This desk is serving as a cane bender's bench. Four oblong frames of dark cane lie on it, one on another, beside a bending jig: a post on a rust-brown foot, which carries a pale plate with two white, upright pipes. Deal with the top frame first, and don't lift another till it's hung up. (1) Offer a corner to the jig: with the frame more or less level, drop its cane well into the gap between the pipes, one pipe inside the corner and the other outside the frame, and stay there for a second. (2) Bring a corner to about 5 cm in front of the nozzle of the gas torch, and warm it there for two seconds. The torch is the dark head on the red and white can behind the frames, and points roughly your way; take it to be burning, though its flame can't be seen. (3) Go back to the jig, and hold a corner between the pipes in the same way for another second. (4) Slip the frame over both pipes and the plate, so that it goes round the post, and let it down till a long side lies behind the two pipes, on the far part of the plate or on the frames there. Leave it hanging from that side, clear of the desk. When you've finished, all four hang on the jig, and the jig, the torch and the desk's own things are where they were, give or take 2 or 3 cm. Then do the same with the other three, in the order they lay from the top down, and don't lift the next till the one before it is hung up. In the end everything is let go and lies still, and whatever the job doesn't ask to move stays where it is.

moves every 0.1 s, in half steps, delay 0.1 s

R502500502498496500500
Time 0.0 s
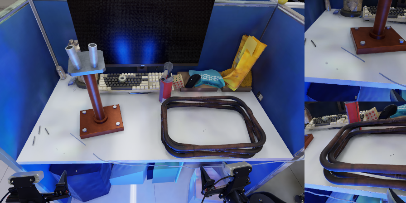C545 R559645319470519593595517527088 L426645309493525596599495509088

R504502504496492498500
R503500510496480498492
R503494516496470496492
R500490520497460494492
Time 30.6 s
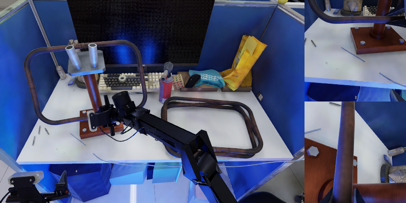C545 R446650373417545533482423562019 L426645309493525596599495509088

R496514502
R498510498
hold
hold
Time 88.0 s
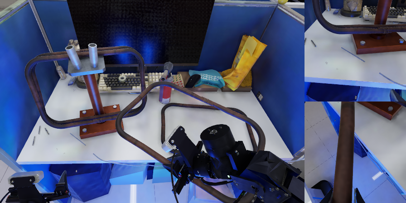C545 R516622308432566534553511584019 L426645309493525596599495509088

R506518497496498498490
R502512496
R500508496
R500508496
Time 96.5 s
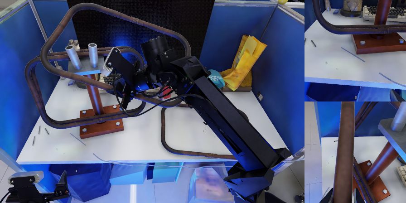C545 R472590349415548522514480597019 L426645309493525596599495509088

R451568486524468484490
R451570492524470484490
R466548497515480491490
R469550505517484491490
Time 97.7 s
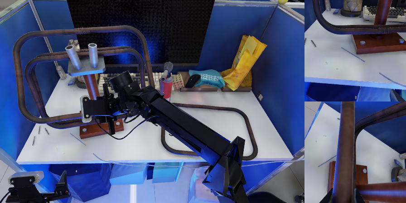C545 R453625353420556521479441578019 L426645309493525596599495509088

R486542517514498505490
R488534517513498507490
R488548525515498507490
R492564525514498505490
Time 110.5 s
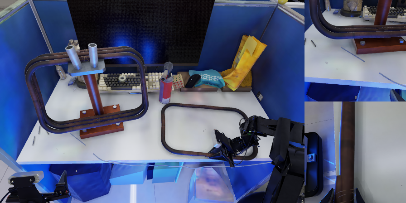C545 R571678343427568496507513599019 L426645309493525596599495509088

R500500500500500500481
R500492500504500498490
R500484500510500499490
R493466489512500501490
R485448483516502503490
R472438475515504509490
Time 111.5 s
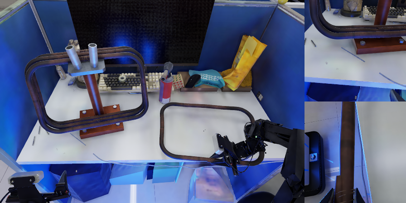C545 R568669333429570500508509599019 L426645309493525596599495509088

R487480515509502513490
R486480517509502513490
R486480517509502513490
R491484515509502509490
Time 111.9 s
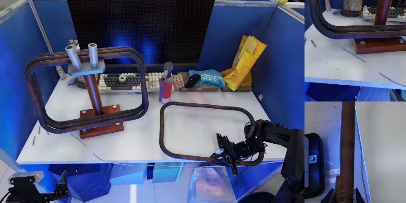C545 R567669333428569501509508599019 L426645309493525596599495509088

R495490510505500507490
R498494504
R498496502
hold
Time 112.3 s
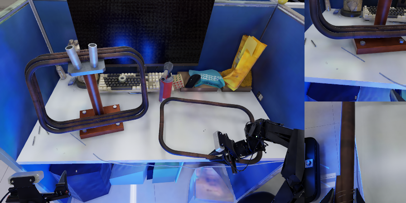C545 R566667335425567503509505599019 L426645309493525596599495509088

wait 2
R499494492500502502490
R499488484500504504490
R499470462501508510490
R497456447501510514490
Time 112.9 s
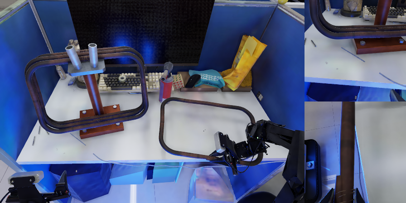C545 R566665333424565504511506599019 L426645309493525596599495509088

R484436430504508520490
R475426421506506523490
R459418424510502525490
R448414431512498523490
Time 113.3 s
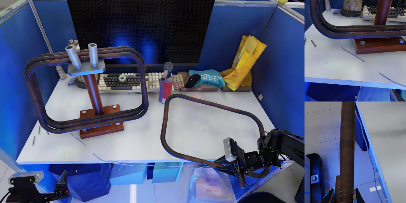C545 R563651318416554512516504599019 L426645309493525596599495509088

R432414452514496521490
R421414467514496521490
R413418490510500519490
R411422508509502517490
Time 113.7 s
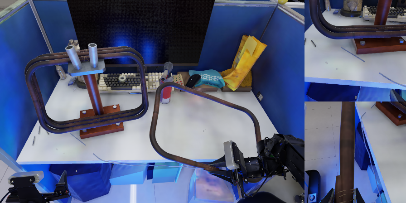C545 R550637311411543513512495599019 L426645309493525596599495509088

R411428528507504513490
R410430540505506510490
R413432552505508509490
R416436563508512505490
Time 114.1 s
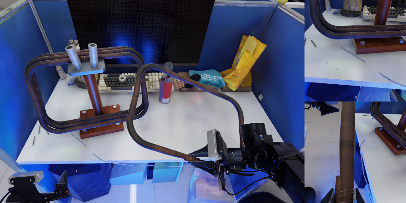C545 R530621314407534512510491599019 L426645309493525596599495509088

R419434573508516503490
R423430579510520503490
R426428586510524503490
R429426592508528503490
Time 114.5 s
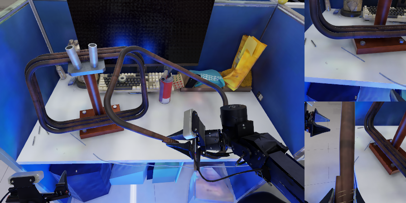C545 R513611324407533517515491599019 L426645309493525596599495509088

R437424599506532503490
R441422601504536502490
R445422603502538502490
R446424604498540504490
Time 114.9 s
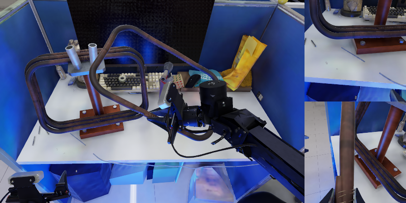C545 R501600337409533527526493596019 L426645309493525596599495509088

R445428601494540499490
R441430597492540497490
R445442579493534493490
R452454564493528491490
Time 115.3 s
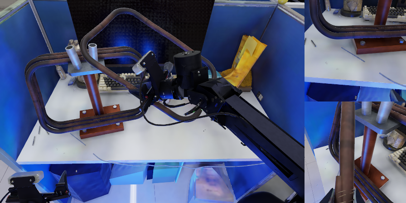C545 R488588352415537538541499591019 L426645309493525596599495509088

R476472544497522494490
R489488533499520492490
R489490533499520490490
R497508530501518486490
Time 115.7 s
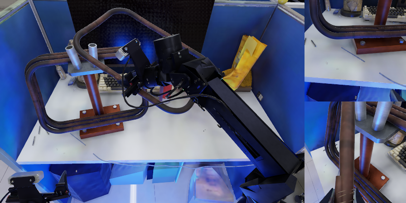C545 R480585357420545540546503589019 L426645309493525596599495509088

R506526519499516486490
R513528517501514488490
R512508523507514493490
R512500523509514493490
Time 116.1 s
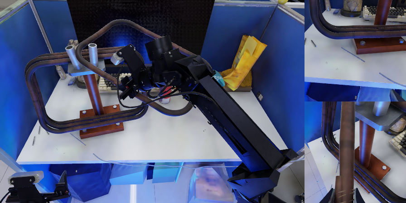C545 R480593356425555538548505588019 L426645309493525596599495509088

R510496523510514495490
R508502523509512495490
R508504523509512493490
R508500523511512493490
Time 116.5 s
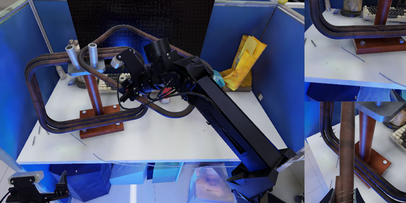C545 R480595356427558537549505587019 L426645309493525596599495509088

R508502523511512493490
R508500521509512495490
R506498523510512497490
R506494523510510497490
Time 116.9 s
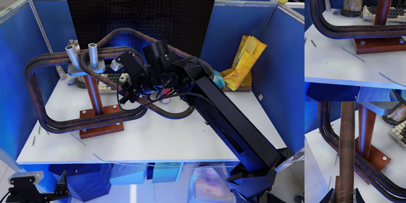C545 R481597356429560537549505587019 L426645309493525596599495509088

R506488523512510499490
R506486521512510499490
R506486521512510499490
R506486521510510499490
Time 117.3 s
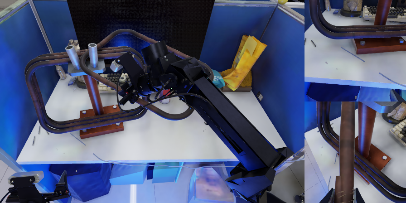C545 R480598356429560537549505587019 L426645309493525596599495509088

R508486519510510499490
R507488515508508501490
R503492508504504500490
R502492504
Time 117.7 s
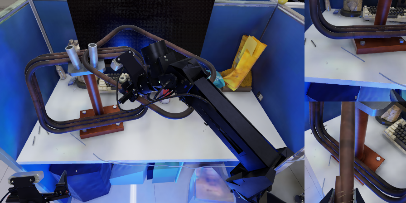C545 R481597358431559542553501585019 L426645309493525596599495509088

R502494502
R500506500
R500508500
R500504502
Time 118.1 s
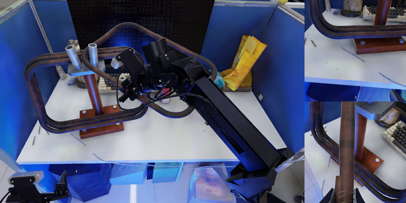C545 R481596358431559543553500585019 L426645309493525596599495509088

hold
hold
hold
hold
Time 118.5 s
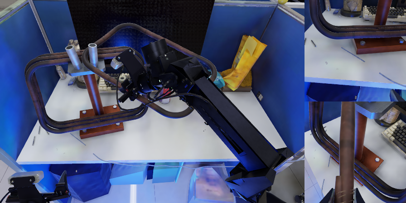C545 R481596358431559543553500585019 L426645309493525596599495509088

hold
R500492500502500502490
R500482502503500506490
R496458504509500513490
R492436503514498519490
R494430499514498521490
R496432496512496519490
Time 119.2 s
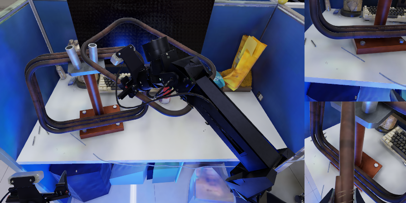C545 R480591360428553545553500585019 L426645309493525596599495509088

R510450477507498513490
R522466458501498508490
R533478441498498504490
R536484435498498502490
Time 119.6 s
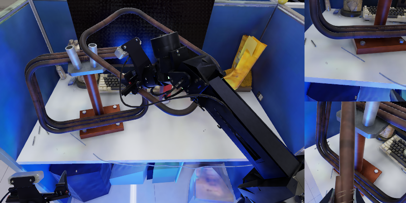C545 R484584355426548547554501584019 L426645309493525596599495509088

R534492439496498500490
R533502441496500500490
R538514439494500497490
R538516437494500497490
